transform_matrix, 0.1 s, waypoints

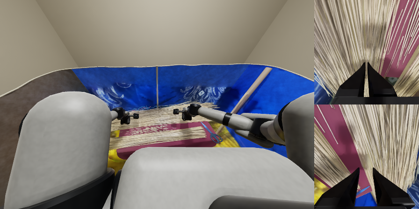R 507 -177 69, 19 0 -98, 97 -17 19, 34. L 481 317 23, 4 1 -100, -98 -18 -4, 5. Base. Camera 63 58 697, 69 0 -72, 0 -100 0
right matrix: 0.166 0.967 0.194 0.507 0.986 -0.169 0.000 -0.177 0.033 0.191 -0.981 0.069; gripper: 0.034
left matrix: 0.179 -0.983 0.041 0.481 -0.984 -0.179 0.008 0.317 -0.001 -0.042 -0.999 0.023; gripper: 0.005
base: 0.000 0.000 0.000

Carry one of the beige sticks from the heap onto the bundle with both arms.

right matrix: -0.014 0.974 0.224 0.528 1.000 0.010 0.019 -0.135 0.016 0.224 -0.974 0.070
left matrix: 0.166 -0.985 0.045 0.481 -0.986 -0.166 0.011 0.317 -0.004 -0.046 -0.999 0.023; gripper: 0.004
base: -0.001 0.000 -0.001
